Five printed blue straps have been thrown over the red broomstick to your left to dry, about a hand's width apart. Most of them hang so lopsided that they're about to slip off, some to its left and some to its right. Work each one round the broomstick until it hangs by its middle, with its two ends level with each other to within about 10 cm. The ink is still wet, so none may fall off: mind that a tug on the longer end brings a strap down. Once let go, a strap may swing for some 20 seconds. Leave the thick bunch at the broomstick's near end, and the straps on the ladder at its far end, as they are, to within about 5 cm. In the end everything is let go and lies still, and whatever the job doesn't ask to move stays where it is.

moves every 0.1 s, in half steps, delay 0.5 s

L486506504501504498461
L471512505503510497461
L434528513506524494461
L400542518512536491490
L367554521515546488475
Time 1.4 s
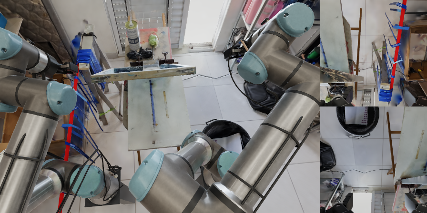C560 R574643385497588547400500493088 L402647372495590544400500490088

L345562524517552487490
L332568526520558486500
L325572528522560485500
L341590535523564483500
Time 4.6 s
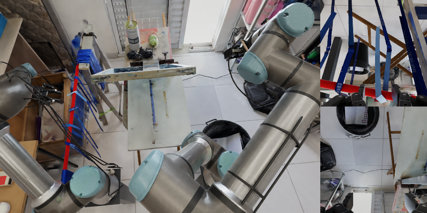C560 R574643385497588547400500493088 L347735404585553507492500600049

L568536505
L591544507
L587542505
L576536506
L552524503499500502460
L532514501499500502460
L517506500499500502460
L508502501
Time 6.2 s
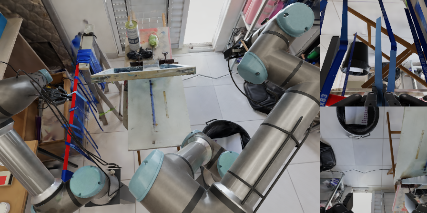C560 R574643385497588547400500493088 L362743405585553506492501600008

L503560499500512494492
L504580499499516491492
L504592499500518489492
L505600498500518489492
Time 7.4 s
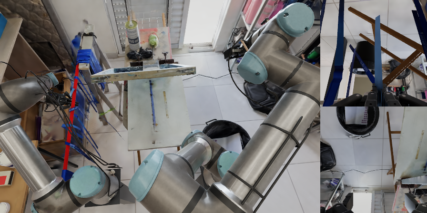C560 R574643385497588547400500493088 L363762405588547495506501600008

L505606498498520489492
L505604498498518489492
L507602498498518489492
L505586498499516491492
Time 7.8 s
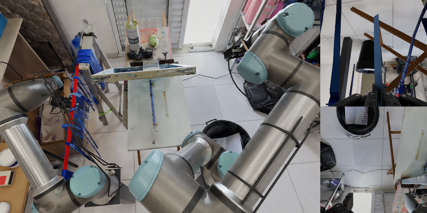C560 R574643385497588547400500493088 L364776405590541486515501599008

L506570496499512491492
L503548497500508494492
L503532497499506496492
L501518498
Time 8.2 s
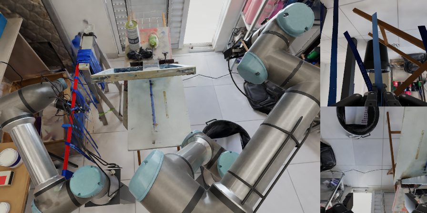C560 R574643385497588547400500493088 L364786405590537480522500598008

L501512498
L501508498
L501506498
L501504498
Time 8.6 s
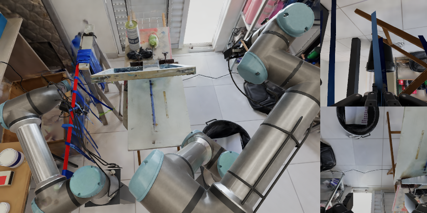C560 R574643385497588547400500493088 L365794404591534475526500596008

hold
hold
hold
L500498500500500500540
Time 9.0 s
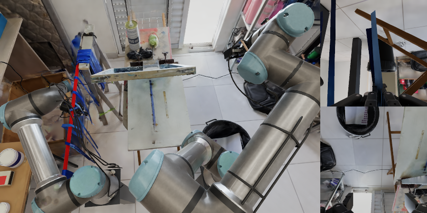C560 R574643385497588547400500493088 L365795404591534474527500596008

L500498500500500500540
L500498500500500500540
L498498499500500500540
L485490499500500500530
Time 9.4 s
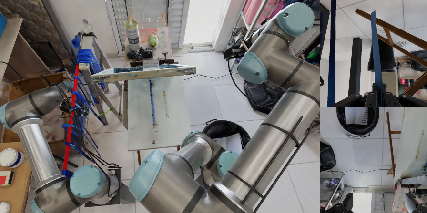C560 R574643385497588547400500493088 L365795404591534474528500596008

L475480498500500500515
L442454497
L413432493
L403400481501494504500
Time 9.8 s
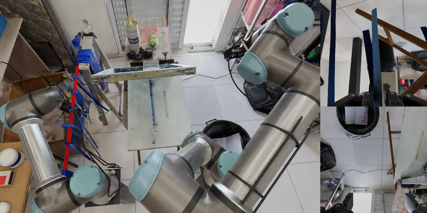C560 R574643385497588547400500493088 L365795404591534474528500596034

L402376470502488507500
L425356455502480513500
L447342439503472516500
L468336429502468520500
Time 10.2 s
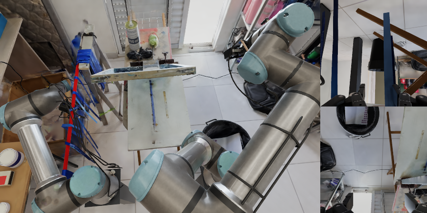C560 R574643385497588547400500493088 L361792404591533474528500596049

L482332424502466520500
L490332420501464522500
L492332419503464522500
L496342422503466522500
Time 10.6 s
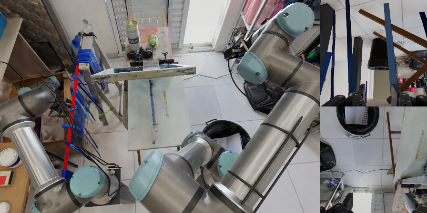C560 R574643385497588547400500493088 L350777400591537479523501597049

L495352428502468520500
L497380442501474515500
L497408454502478511500
L498440470502486507500
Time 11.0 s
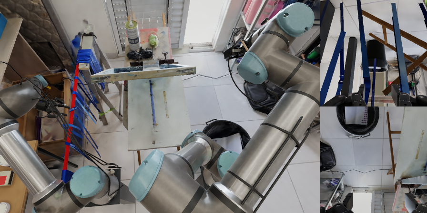C560 R574643385497588547400500493088 L348757391589544492509501600049

L498464482501490504500
L499480491
L499490496
L499494497
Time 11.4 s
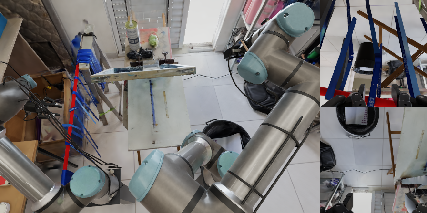C560 R574643385497588547400500493088 L348740383586551503496501600049

hold
hold
hold
hold
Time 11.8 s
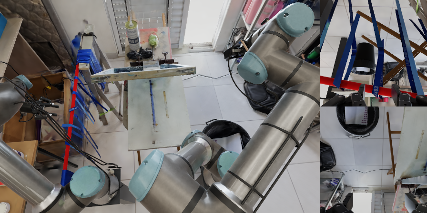C560 R574643385497588547400500493088 L348736381585553506493500600049

hold
hold
hold
hold
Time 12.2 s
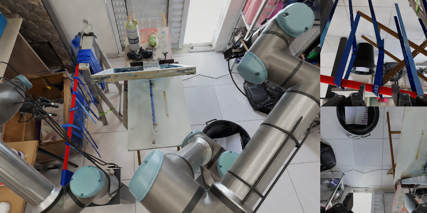C560 R574643385497588547400500493088 L348736381585553507492500600049

hold
hold
hold
hold
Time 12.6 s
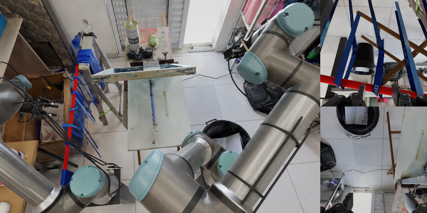C560 R574643385497588547400500493088 L348736381585553507492500600049

hold
hold
hold
hold
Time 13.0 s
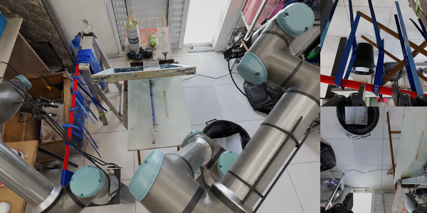C560 R574643385497588547400500493088 L348736381585553507492500600049

hold
hold
hold
hold
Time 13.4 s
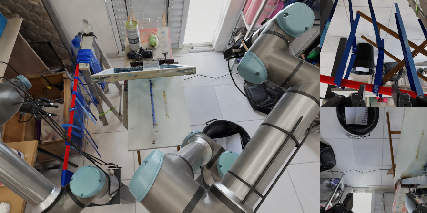C560 R574643385497588547400500493088 L347736381585553507492500600049

hold
hold
hold
hold
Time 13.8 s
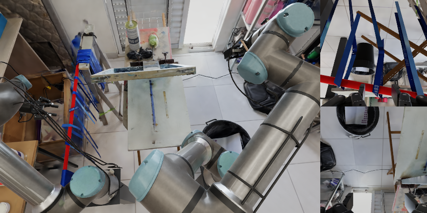C560 R574643385497588547400500493088 L347736381585553507492500600049

hold
hold
hold
hold
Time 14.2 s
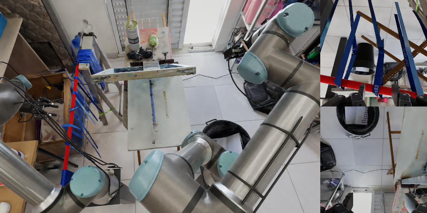C560 R574643385497588547400500493088 L348736381585553507492500600049

hold
hold
hold
hold
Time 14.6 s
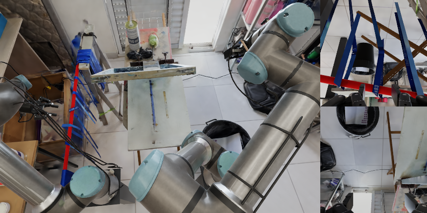C560 R574643385497588547400500493088 L348736381585553507492500600049

hold
hold
hold
hold
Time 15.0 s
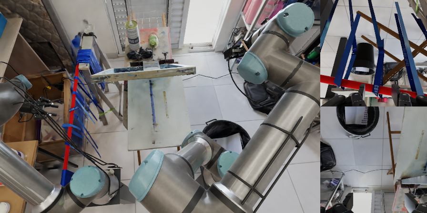C560 R574643385497588547400500493088 L348736381585553507492500600049

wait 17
L502520501
L503540503
L509580505
L513614505
L517640506
L519654507
L521662507
L523666508
L540658508
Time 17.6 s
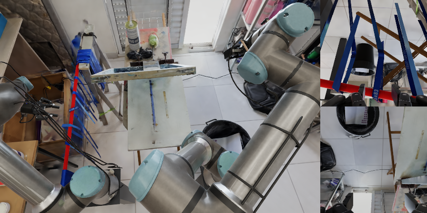C560 R574643385497588547400500493088 L348741381585553507492500600049

L559652508500502500500
L576630508
L591610507
L581582505
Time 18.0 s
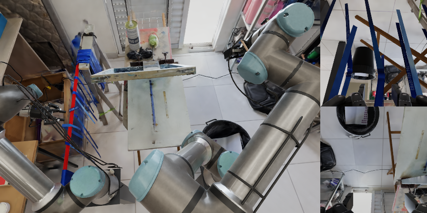C560 R574643385497588547400500493088 L350760382585553507492500600049

L569560503
L546538501500500500460
L529522502500500500460
L516512502500500500460
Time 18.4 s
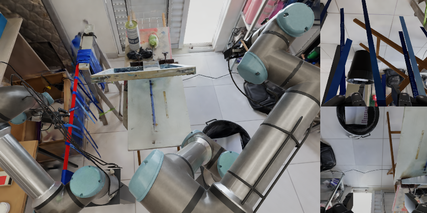C560 R574643385497588547400500493088 L357777383585553506492500600049

L508506501
L504504499500500500464
L503504499500500500479
L501504498500500500489
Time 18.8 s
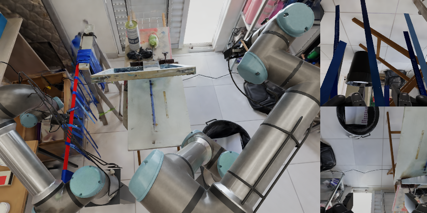C560 R574643385497588547400500493088 L365783384584553506493500600049

L501502498500500500489
L500502500500500500489
hold
L498490499
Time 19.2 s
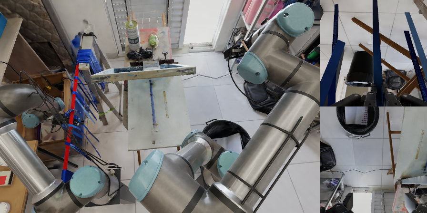C560 R574643385497588547400500493088 L366784384584553506492500600012

L498482499
L496456501
L494432500
L489412500
